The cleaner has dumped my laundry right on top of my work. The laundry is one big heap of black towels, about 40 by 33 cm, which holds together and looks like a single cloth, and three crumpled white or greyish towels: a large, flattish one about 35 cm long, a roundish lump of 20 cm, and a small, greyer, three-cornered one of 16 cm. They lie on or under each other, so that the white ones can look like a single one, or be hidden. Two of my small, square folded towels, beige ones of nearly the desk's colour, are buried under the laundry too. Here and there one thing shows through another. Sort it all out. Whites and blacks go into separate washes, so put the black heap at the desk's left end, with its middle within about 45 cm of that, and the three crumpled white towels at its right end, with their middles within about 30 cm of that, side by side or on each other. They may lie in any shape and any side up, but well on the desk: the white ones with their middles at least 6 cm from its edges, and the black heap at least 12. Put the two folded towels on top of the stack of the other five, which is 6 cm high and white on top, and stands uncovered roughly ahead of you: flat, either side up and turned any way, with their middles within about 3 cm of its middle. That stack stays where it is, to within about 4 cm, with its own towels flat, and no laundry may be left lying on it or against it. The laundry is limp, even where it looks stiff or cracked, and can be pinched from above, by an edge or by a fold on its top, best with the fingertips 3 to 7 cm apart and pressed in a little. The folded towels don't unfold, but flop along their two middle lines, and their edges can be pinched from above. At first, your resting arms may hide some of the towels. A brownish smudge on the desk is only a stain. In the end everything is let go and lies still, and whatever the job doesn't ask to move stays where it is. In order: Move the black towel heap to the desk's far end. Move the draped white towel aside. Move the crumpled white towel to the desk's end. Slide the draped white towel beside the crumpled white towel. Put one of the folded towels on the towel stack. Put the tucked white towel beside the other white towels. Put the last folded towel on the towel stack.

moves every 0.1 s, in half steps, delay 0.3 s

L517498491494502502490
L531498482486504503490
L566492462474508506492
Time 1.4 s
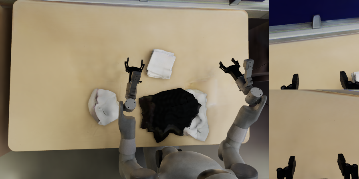C584 R664803300479558578597501525071e662793175 L529803301514526596599498486070e517799159

L591488447463512510500
L614478437457516511500e519498547
L618480431453516513500e434472596
L578476465476512507500
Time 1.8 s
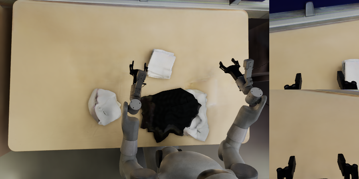C584 R664803300479558578597501525071e662793175 L538804294516543589599499483061e517799161

L576494442469518516500e390446600
L601496416461528522500e411434619
L611502382460544526500e405420615
L615508353462558528500e408414607
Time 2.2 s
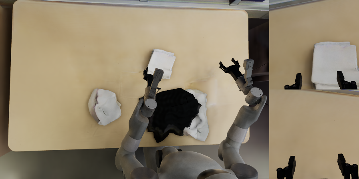C584 R664803300479558578597501525071e662793175 L556801285521562576597497476060e513796172

L608518326468572532500e403408588
L597524315476578531500e409406577
L578526334484574525500e430410566
L559522377493562518500
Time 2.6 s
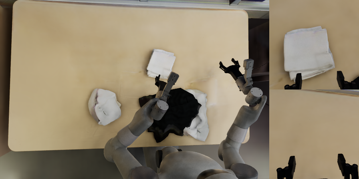C584 R664803300479558578597501525071e662793175 L573800270531574559590497456060e501787185

L562526405493558512500
L563536416493558512500e506424572
L552542435495554514500e520428571
L549540445497550512500
